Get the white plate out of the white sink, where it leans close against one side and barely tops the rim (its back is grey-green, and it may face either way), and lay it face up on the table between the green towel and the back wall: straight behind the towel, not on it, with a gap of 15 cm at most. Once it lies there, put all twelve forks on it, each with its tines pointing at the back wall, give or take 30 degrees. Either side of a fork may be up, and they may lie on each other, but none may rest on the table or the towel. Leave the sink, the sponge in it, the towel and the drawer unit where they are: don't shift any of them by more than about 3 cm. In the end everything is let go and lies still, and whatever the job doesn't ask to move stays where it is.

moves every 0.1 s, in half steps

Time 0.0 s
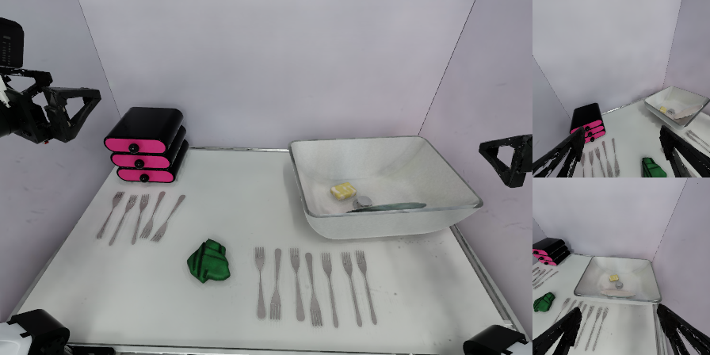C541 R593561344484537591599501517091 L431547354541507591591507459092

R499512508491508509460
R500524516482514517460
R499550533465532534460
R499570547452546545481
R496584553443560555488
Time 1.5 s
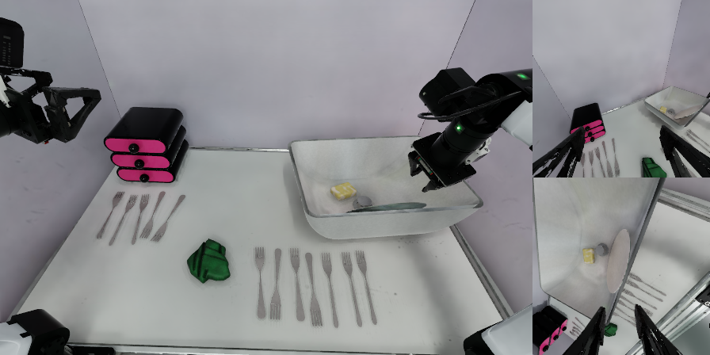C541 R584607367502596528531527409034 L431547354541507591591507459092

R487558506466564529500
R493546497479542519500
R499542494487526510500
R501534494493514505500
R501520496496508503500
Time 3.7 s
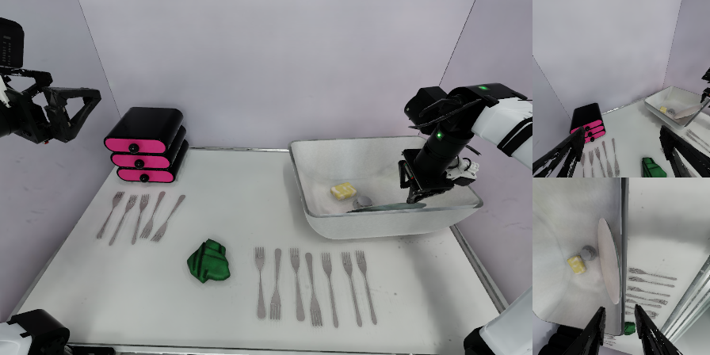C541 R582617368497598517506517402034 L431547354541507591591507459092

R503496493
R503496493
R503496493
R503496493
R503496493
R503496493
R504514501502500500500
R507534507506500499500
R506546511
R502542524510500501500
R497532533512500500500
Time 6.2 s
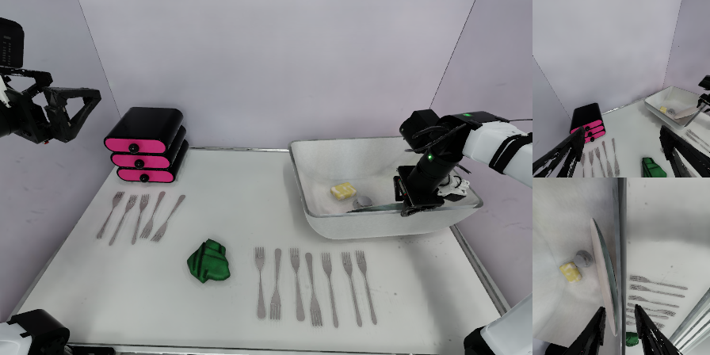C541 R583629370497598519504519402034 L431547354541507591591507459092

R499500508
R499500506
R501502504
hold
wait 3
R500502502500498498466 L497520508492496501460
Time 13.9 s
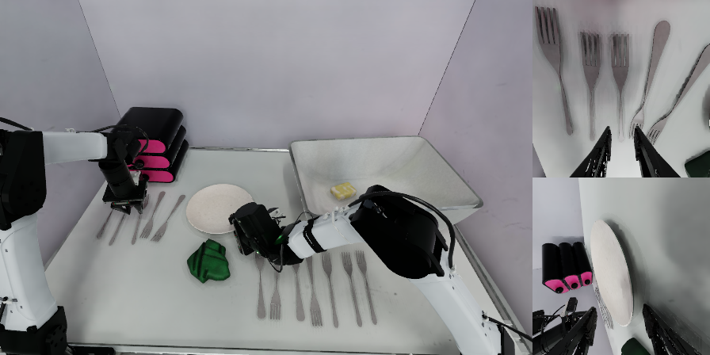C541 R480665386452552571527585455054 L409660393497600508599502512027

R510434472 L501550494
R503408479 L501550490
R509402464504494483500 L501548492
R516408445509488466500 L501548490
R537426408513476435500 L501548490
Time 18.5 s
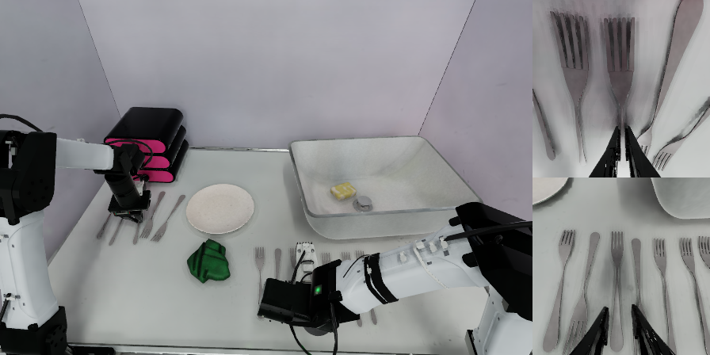C541 R525664338501577563600500498026 L409669392497600506599502512005

R489542508 L521408495
R493542507 L568388508506504499496
R493540507 L610378516510508497496
R493538507 L654398518509514495496
R495536507 L672424513505514493496
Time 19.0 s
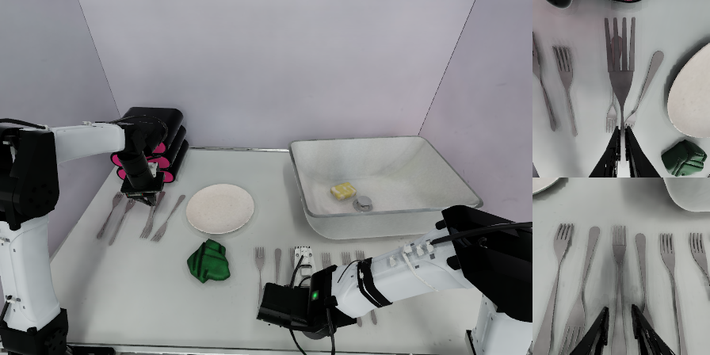C541 R524668338500577564600501499026 L426652396499599511600500507005

R495536507 L672460513499512492496
R497536507 L666496518493510493496
R497534507 L656542517487508494496
R497534507 L647564513485508496496
R497530507 L606570505490504498496
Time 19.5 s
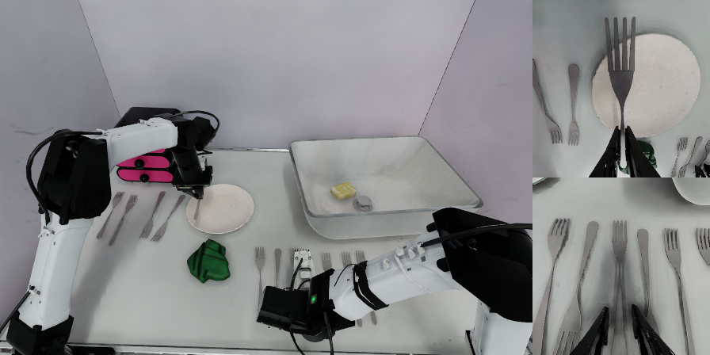C541 R524670338500577564600501499026 L458654402505599509600495498005

R497526507 L569564502494502499496
R499526504 L532550497
R501526504 L515538506
R501526504 L509526509
R501526504 L507522503
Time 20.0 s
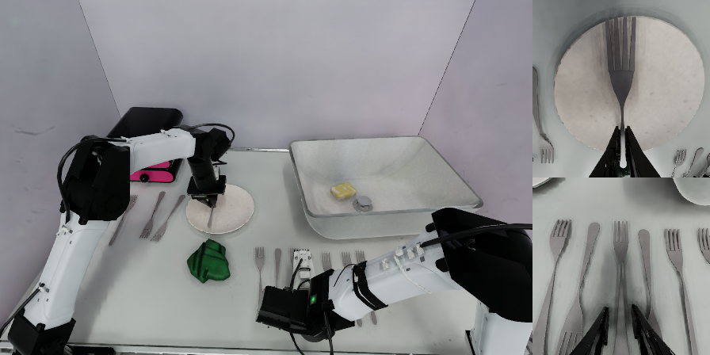C541 R524670338499577564600502499026 L464661401506600507600494497005

R501526504 L504518499
R501526504 L504516499
R501526504 L504518497
R503526504 L504516497
R504524499493500497500 L504516497
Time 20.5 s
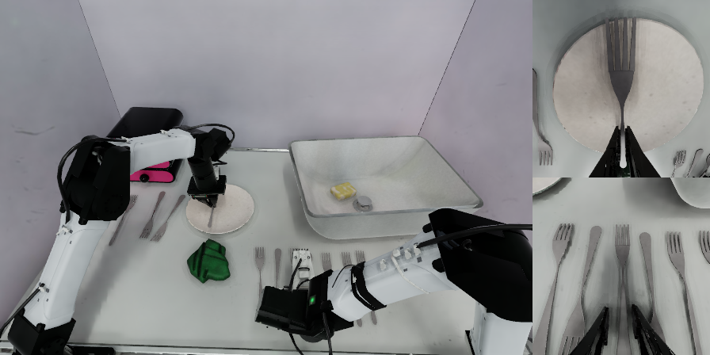C541 R523670339499575566600503499026 L464661401506600508600494497005

R506526497491500495500 L503518495
R507524495489500496500 L502518498
R507526495489500496500 L504516497
R507526495489500496500 L501516496
R507526495489500496500 L501518496
R507526495489500496500 L501516496
R507526495489500496500 L501516496
R507526495489500496500 L503518495
R507526495489500496500 L501518496
R507524495489500496500 L501516496
R507524495489500496500 L501518496
R507526495489500496500 L501518496
R507526495489500496500 L501516496
R507524495489500496500 L501516496
R507524495489500496500 L501516496
R507524495489500496500 L501518496
R507526495489500496500 L501518496
R507526495489500496500 L501516496
R507524495489500496500 L501516496
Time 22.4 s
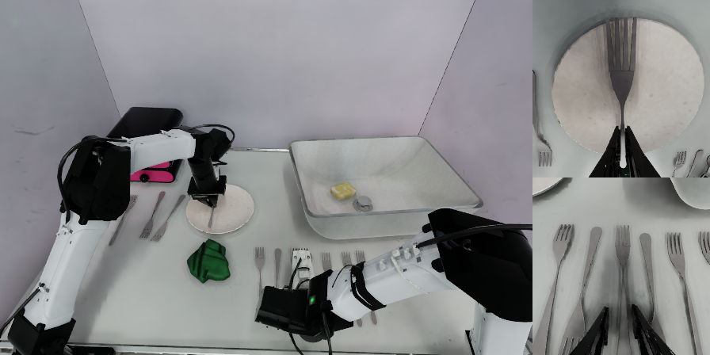C541 R523670339499575566600503499026 L465661402506599508600494497005

R507524495489500496500 L501514496
R507526495489500496500 L501514496
R507520495489500496500 L502524500
R507512495489500496500 L500532502
R507514495489500496474 L500532502
R507514495489500496474 L500526500
R505514495490500498486 L500516500
R505514493490500498491 L500510500
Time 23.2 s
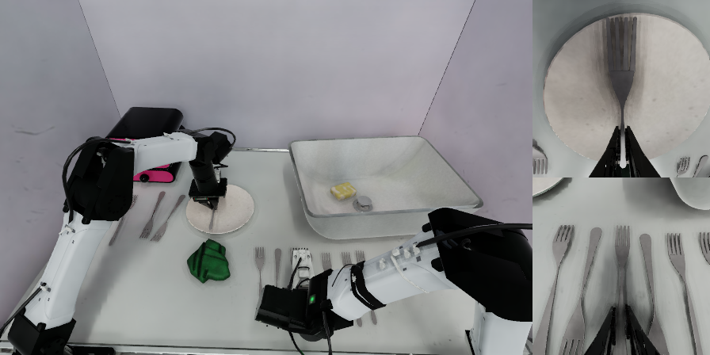C541 R523670340499575566600503499010 L465664402506600508600494497005

R505514493490500498491 L500510500
R505514493490500498491 L500510500
R505490493490500498491 L500510500498502500514
R505466493490500498491 L500510500498502500514
R498438502492500499491 L500490500498502500512
R487412510492500501491 L498468500
R451392550498502512491 L482446499496504503500
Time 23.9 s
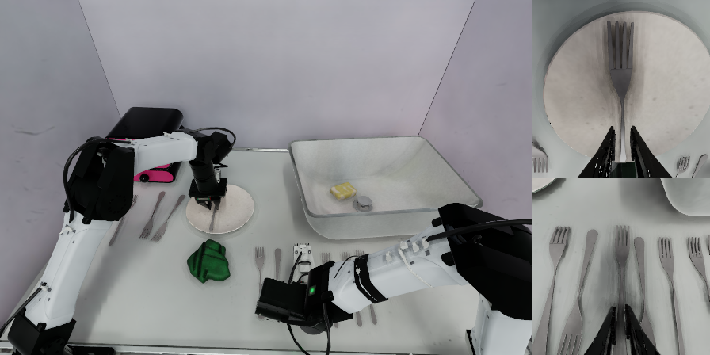C541 R524666340502577564600499498010 L465663402506600507600494497017

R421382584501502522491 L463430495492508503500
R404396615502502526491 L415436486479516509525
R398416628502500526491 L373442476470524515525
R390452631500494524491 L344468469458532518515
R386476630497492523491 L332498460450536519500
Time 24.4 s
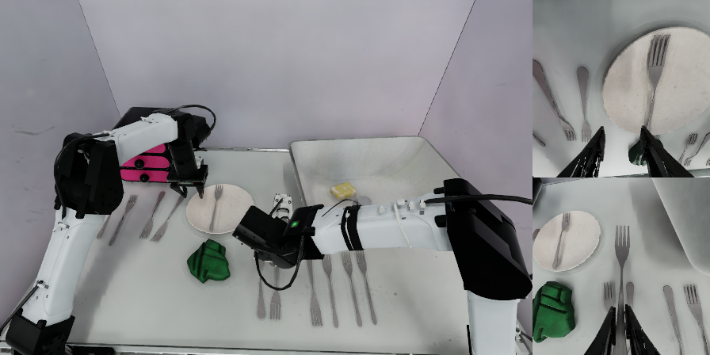C541 R507650364494576565599514493010 L447653403502600497600498493042

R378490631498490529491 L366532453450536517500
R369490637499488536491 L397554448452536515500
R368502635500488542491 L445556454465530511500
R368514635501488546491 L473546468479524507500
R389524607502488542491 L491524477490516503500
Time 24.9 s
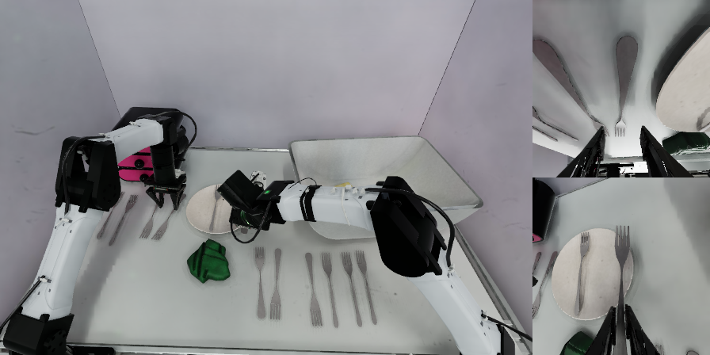C541 R488658391481576563595529493010 L431662399495597476598500482042

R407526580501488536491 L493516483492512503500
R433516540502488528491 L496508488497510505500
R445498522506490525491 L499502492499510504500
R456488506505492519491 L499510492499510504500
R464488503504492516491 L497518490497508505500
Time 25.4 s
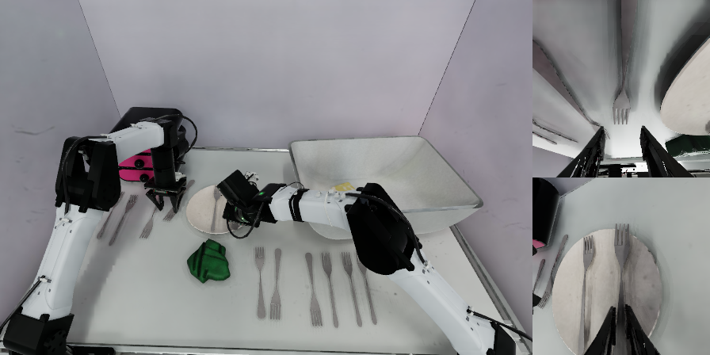C541 R481665398473574562592538495010 L431664398495597475598500481042

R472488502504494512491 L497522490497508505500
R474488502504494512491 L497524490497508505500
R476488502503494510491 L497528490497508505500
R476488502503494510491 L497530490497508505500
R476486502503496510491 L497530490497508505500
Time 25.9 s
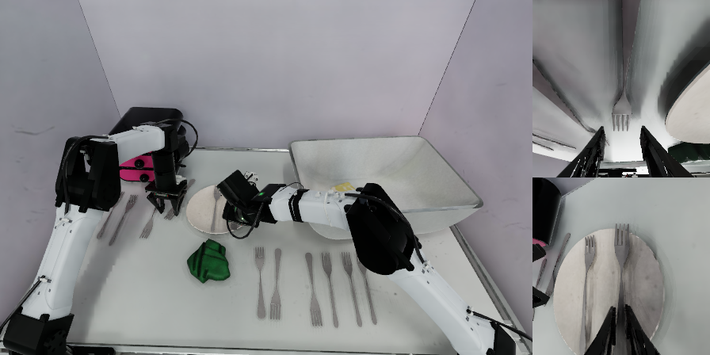C541 R481665398472574562592538496010 L431667398495597476598500481042

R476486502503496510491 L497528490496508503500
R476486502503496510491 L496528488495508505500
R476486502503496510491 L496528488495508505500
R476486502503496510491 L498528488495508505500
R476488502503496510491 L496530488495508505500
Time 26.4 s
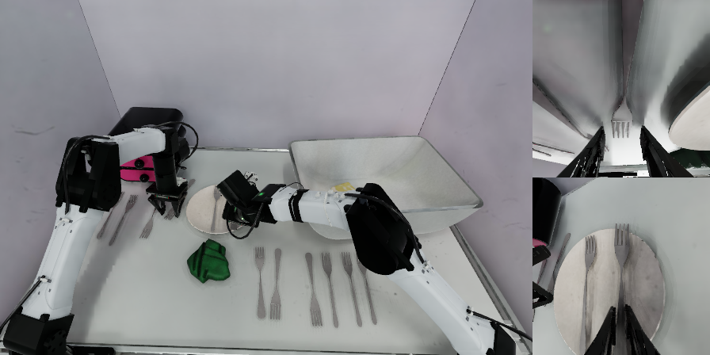C541 R480665398472573562592539496010 L431669398495597476598500480042

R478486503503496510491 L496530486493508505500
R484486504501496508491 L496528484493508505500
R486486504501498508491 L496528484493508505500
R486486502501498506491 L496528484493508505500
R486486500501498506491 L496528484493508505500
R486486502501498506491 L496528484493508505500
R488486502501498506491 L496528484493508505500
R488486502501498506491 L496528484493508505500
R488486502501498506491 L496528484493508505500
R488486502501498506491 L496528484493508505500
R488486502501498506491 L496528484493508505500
